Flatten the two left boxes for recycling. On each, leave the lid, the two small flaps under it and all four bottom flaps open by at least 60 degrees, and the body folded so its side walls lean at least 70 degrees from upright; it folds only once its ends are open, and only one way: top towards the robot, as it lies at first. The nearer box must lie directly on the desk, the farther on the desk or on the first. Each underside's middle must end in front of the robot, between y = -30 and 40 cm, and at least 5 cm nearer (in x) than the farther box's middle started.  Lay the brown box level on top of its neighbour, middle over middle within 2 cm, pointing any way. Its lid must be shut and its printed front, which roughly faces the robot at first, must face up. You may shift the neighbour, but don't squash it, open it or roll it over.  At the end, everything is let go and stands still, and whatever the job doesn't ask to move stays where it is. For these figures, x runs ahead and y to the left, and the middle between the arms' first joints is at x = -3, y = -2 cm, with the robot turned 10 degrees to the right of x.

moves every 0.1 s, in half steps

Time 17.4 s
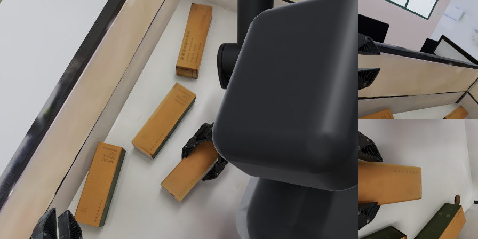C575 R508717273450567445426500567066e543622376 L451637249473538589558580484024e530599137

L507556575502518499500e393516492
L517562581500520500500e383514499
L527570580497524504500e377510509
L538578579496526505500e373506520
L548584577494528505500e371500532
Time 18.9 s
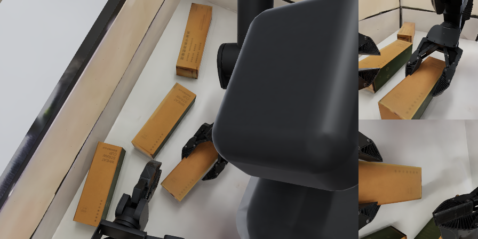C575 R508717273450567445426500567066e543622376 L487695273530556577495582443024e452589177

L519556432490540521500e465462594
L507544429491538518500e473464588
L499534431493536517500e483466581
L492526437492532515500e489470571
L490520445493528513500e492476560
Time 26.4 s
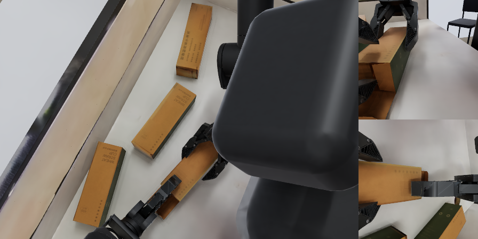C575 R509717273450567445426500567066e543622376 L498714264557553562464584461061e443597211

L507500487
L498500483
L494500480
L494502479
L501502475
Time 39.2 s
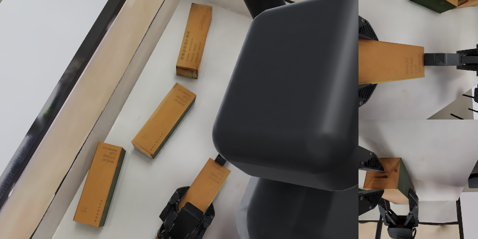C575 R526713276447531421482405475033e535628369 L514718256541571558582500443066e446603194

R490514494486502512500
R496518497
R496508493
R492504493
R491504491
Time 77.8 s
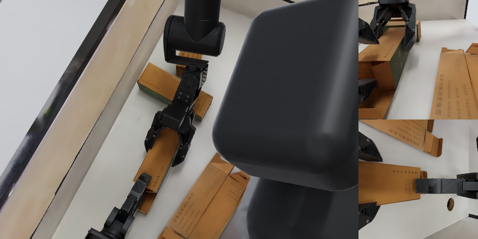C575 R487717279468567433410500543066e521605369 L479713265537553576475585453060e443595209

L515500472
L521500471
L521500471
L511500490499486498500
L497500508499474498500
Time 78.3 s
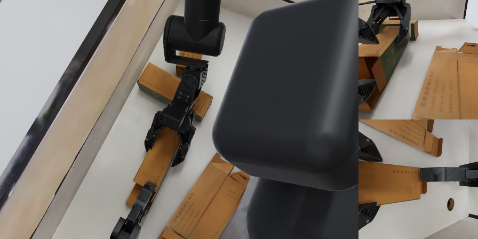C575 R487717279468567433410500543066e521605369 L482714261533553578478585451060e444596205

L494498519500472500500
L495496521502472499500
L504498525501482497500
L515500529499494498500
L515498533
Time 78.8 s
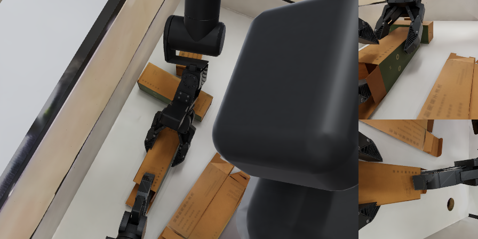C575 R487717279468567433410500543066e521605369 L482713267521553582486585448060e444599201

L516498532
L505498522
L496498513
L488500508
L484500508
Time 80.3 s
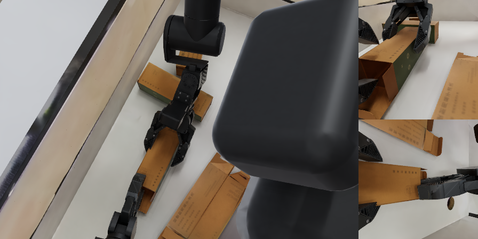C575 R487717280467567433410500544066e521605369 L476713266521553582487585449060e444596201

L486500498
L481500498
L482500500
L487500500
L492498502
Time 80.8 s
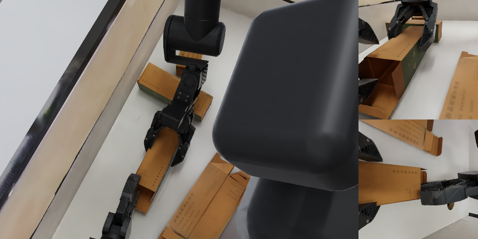C575 R487717280467567433410500544066e521605369 L472713266521553582487585448060e444596201

L496498502
hold
hold
hold
R502500499500500500519 L507484492
R502500499500500500519 L516470483
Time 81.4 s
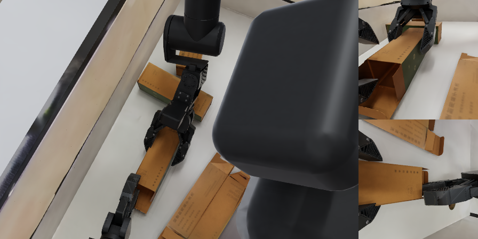C575 R487718280467568434410499544072e521604369 L473711265521553582486585449060e444593201

R505468502500500500515 L515458481495492489500
R509434504497500499506 L509450487488484481500
R505434513503490514500 L505454497485480479500
R504450516507480528500 L505462502485480479500
R509462518508478529460 L509470504486480478500
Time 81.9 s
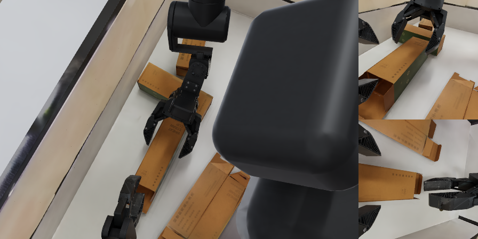C575 R489708284466566433407487535079e524595372 L476702263519559579509579439060e445582197

R510466520508478529460 L509474504486480478500
R512470523508478529460 L510480506485480479500
R513472525508478529476 L508484512485480479500
R512474528508478529487 L510486515486480478532
R513476525508478529494 L512488514487480480532
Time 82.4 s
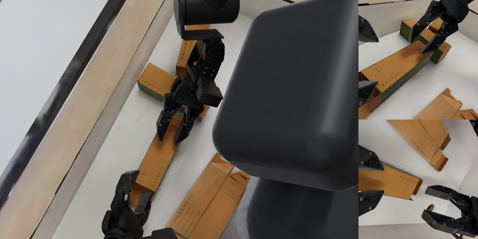C575 R492702290462562432409460513034e527588375 L478698265517566573536565433075e447576195

R514478527511478530500 L512492514486480480525
R515482529511478530500 L513494516486480478509
R515482529508478529500 L512496519486480478500
R515486529508478529500 L514500518486480478500
R514488531510478529500 L514500520486482478500
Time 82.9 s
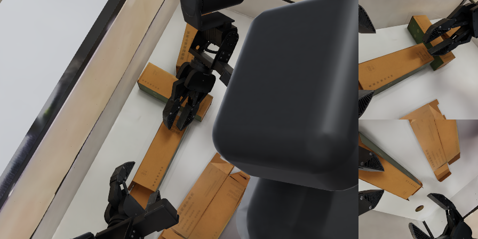C575 R496698298460558429424436491033e530584376 L480698269517573566559546434092e447575195

R514488531510476529500 L514504520486482478500
R513490529510478529500 L514506520485480479500
R513494529511478530500 L516508519485480479500
R515494526508478529500 L517510520486482478500
R514496527508478529500 L517514520486482478500
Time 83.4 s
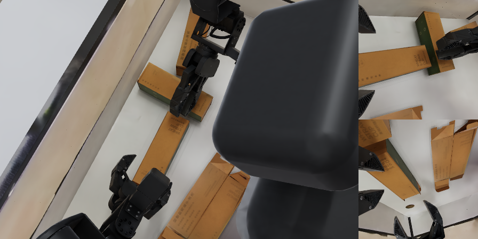C575 R500697306460554426448420470033e532582377 L483700273520578559578524442092e446577198

R512500523510478529500 L514516520486482480500
R509502518510482524500 L514514518486484482500
R508502512506486517500 L512510514491488487500
R505502506502490513500 L507510510493492490500
R504504503501490511500 L508512507493494490500
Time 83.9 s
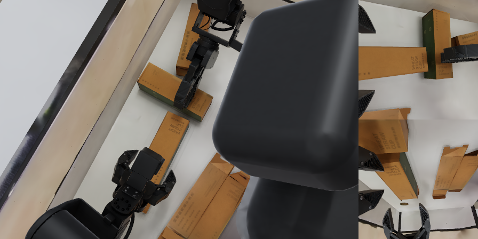C575 R501698310460551424468415459033e533582377 L485703277524580555587508451092e445580202

R506504499503490510500 L506512508495492491500
R504504500504490512500 L507512510495492491500
R505504497504490512500 L509512509493492490500
R505502497501494506500 L507506505495496496500
R504500495 L504504500
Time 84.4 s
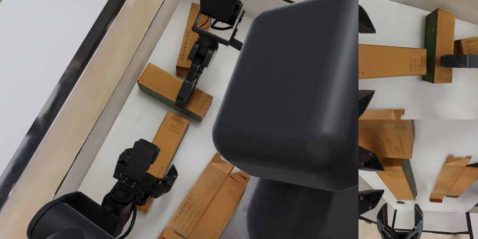C575 R501699311461550423478414455033e533583378 L486705279525581553590501456092e444582204

R503500496 L504502498
R504498494 L504502498
R504498494
R504498494
R502498495
R502498495
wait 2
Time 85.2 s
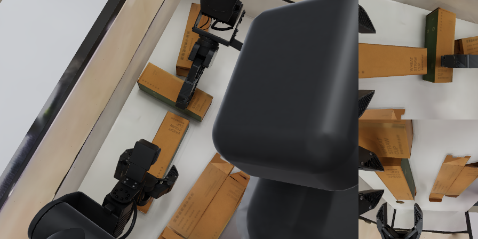C575 R502699310461550423478413455033e532584378 L487705279526581553590501456092e444583205

hold
L507524514
L513550529501500497500
L514542524
L510534520
L508534521
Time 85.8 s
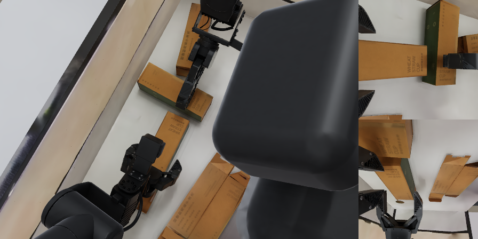C575 R502699310461550422478413455033e532584378 L489714284526581553589500455092e443591211

L508530516499498498488
L506522512499498498488
L502510508500500500466
L499504503500500500471
L498500501500500500480
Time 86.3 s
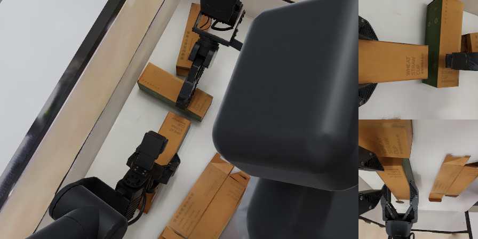C575 R502699310461550422478413455033e533584378 L490717286527581553590499456066e443595214

L498500501500500500491
L498500501500500500490
L498500501500500500490
R517500485498508501500
R533498468495516503500
R543504456491520500500 L498486483500510500490
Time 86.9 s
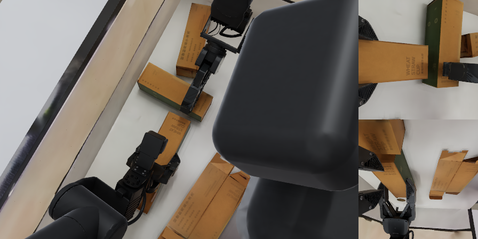C575 R505699306455548424477412458033e536587380 L491717285528581552589499454066e443594214

R537510454493520499500 L498472465500520500490
R529516451495520498500 L492474453501524502490
R524518450496520497500 L492486448501528502490
R518524448497520495500 L492498444500528500490
R514526448497520495500 L491502446500526500490
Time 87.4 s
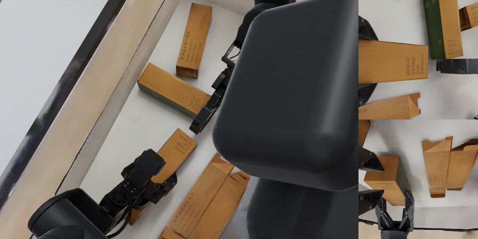C575 R510703294444547432469412465033e542601382 L491713274540580544575499434066e443588209

R508518467498512496500 L492502466499514503490
R506518472500510496500 L494510474499512503490
R497524477504512498500 L497516472500516500490
R503522471501510497500 L496520471500514500490
R504514482499506498500 L499512480500508500490
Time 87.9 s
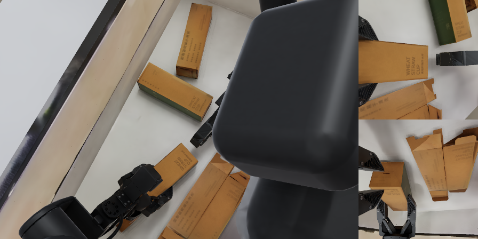C575 R511708288439548437464412467033e543613379 L489716267544581539566500425066e443588208

R499512489502506499500 L502506490
R494514492503506501500 L501504497
R497514490502506499500 L502504499
R496514493 L502504499
R496514493504504500500 L502504499
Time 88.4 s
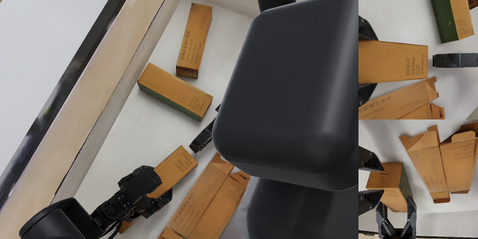C575 R510711285436549441463413467033e543618377 L489717266545581539566500424066e443589208

R495514494504506500500 L502504499
R498512492
R500508496
R499504503
R500504504
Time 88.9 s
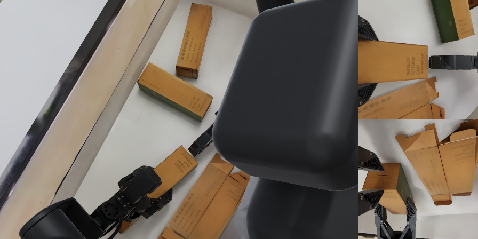C575 R510712284435550443462413468033e543622376 L489717266545581539565500424066e443589209

R498502505
R498502505
R500502504
R499502503
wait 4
R493502499491500513500
R486506498480500523500
R487514497477502525500
R487512497477502525500
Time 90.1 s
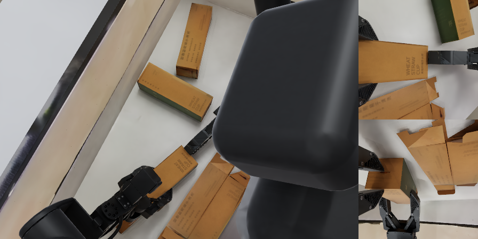C575 R506713284428531438477405479033e546628374 L489717266545581539565500424066e443589209

R495514496487500514500
R499518494
R495508491
R495504489
R495504489
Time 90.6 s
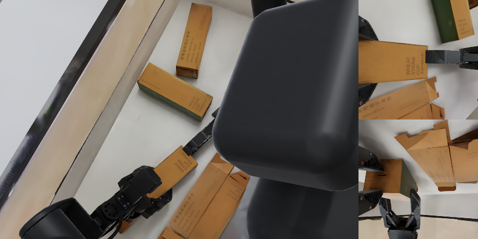C575 R505715283427525437481403483033e547632372 L489717266545581539565500424066e443589209

R493502490
R495500491500500500492
R497496495500500500492
R500496496512500487494
R504496498520500474504
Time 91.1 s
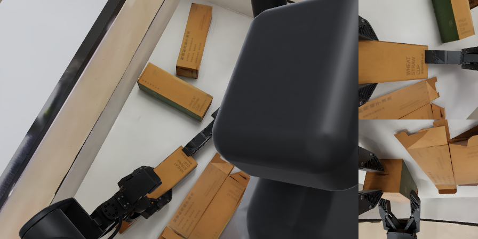C575 R505715283428533439476406478032e545630372 L489717266545581539565500424066e443589209

R504496500523500470506
R505496502523500470500
R505496502525498469500
R505496502525498469500
R505494502526500471506
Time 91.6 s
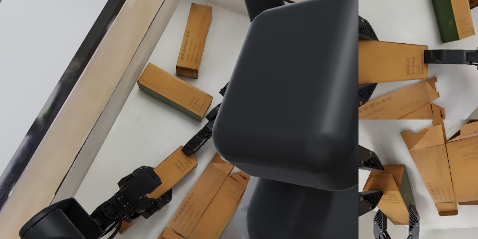C575 R506714284441564450452423458035e535618374 L489717266545581539565500424066e443589209

R504494500524500472500
R504494500523500470500
R504494500525498469500
R502494499514498484523
R498496496503498496523
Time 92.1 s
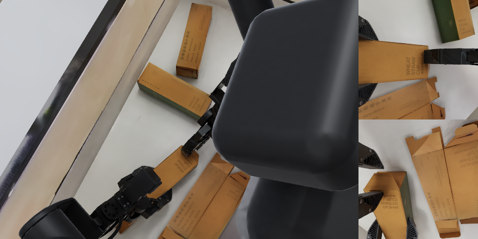C575 R507714284456582463438443446041e525611370 L489717266545581539565500424066e443589209

R501498497500500500518
R501498497500500500507
hold
R503500496
hold
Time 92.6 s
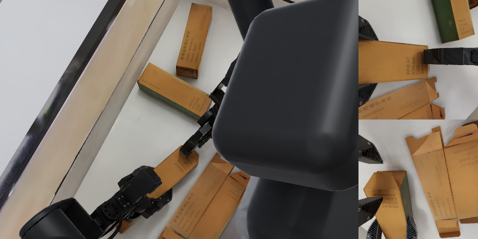C575 R507713284456582463438443446059e525612370 L489717266545581539565500424066e443589209

hold
R495510491490500512500
R490522485479500524500
R497530490477500525500
R498524492477500525500
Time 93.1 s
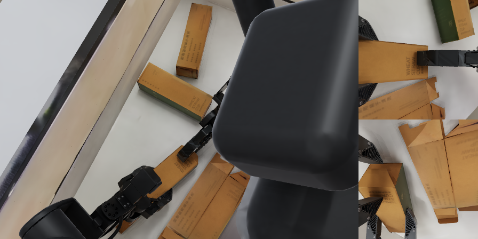C575 R504715281444567451450426456059e530618371 L489717266545581539565500424066e443589209

R496510493476500528500
R498504496478502527500
R502494499487502514500
R502484499
R503480505
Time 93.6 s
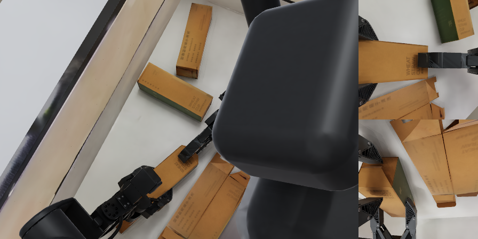C575 R504715280435552444460415466059e537624372 L489717266545581539565500424066e443589209

R507484514
R507480514
R507478514
R506474512
R504470512
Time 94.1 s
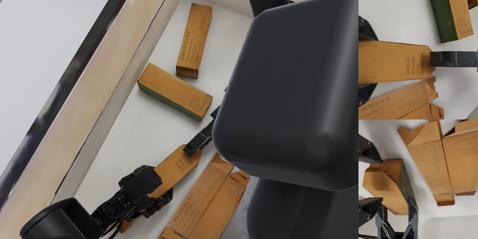C575 R507712283436553445460415466059e538620375 L489717266545580539565500424066e443589209

R496468506
R490468503501500502500
R488484499
R487500497
R486506494
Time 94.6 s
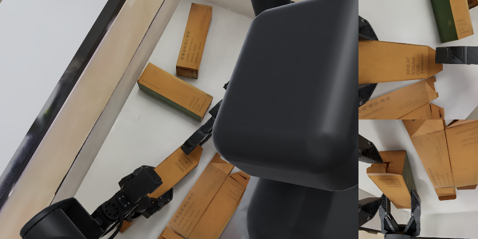C575 R505707283435552445460415466060e538617376 L489717266545580539565500424066e443589209

R487508493
R489508492502498499500
R492506493
R495502496
hold
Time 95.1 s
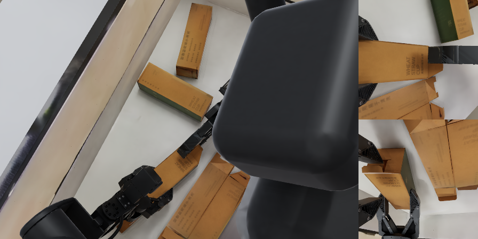C575 R503708282436553445461415465060e536618374 L489717266545580539565500424066e443589209

hold
hold
R494502496
R489504492
R486502489
R487504488
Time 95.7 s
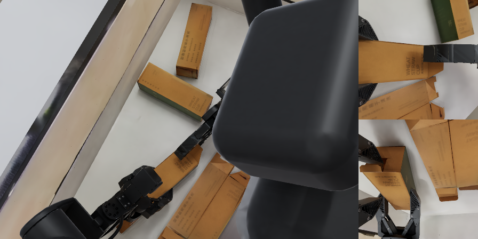C575 R501709281436553445460415465060e535618374 L489717266545581539565500424066e443589209

R495502487
R500498487
R502494486
R505494484
R510494493
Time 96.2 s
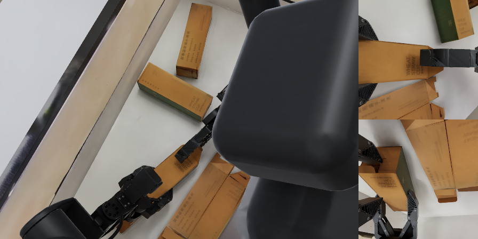C575 R502710279435554446460416464060e534621372 L489717266545581539565500424066e443589209

R515494499
R519494502
R521496503
R525496496
R529496492
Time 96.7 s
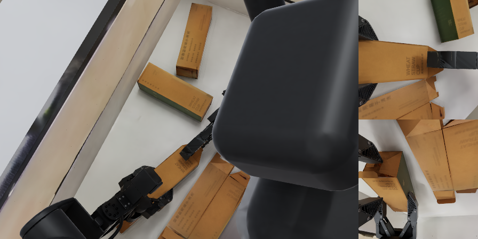C575 R505709281435553446461415464060e535621372 L489717266545581539565500424066e443589209

R534496483
R537496476
R512498489497512499500
R493498499499524498500
R482496500497530499500
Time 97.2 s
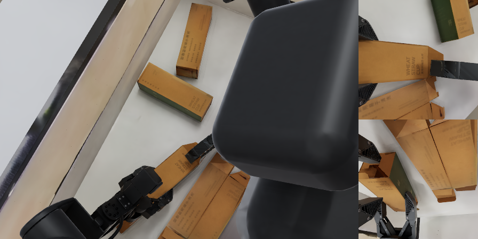C575 R507709279430553452457415469060e538629370 L489717266545581539565500424066e443589209

R482496500497530499500
R479498490497518499500
R478498480
R471502479
R472508481
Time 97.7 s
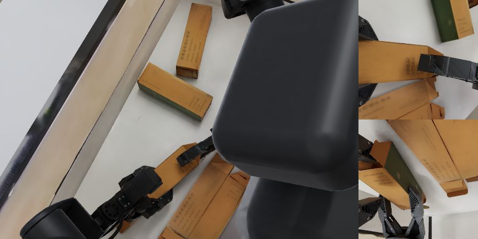C575 R502709276425553460454415475060e541635367 L489717266545581539565500424066e443589209

R480506492e504504500
R487502505e513496512
R487500514
R487498514
R496496518
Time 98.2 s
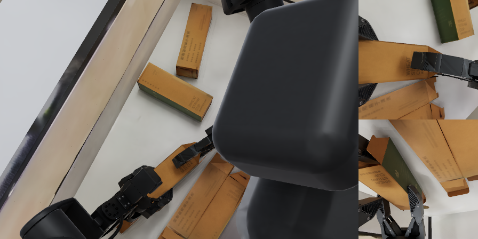C575 R500710276426553458453415475060e542635368 L489717266545581539566500425066e443589209

R506496520
R510496524
R508496525
R505496527
R500496527
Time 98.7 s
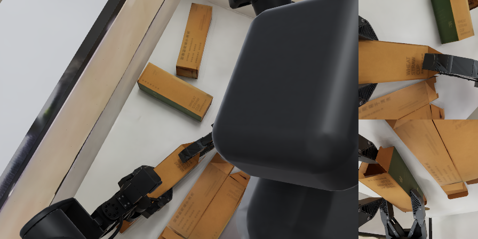C575 R504709280426553459453416475060e544632370 L489717266545581539566500425066e443589209

R495496530e522484520
R494496528e522480520
R496502531
R489500532
R495494498503484501500
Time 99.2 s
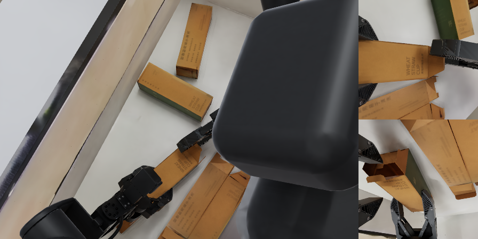C575 R503709285427553458454415474060e547628374 L489717266545581539566500424066e443589209

R502490461503468501500
R493492456501472502500
R485500474501484502500
R482508482501490502500
R481506480501490502500
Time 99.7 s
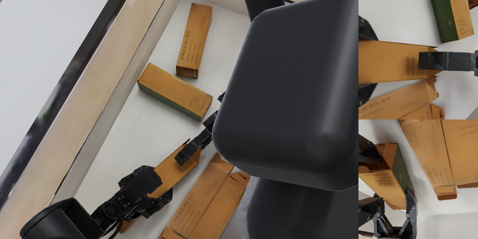C575 R501709277435553446459415466060e538623373 L489717266545581539566500424066e443589209

R487514488501494502500
R492520497
R505520506
R515518512
R520522517
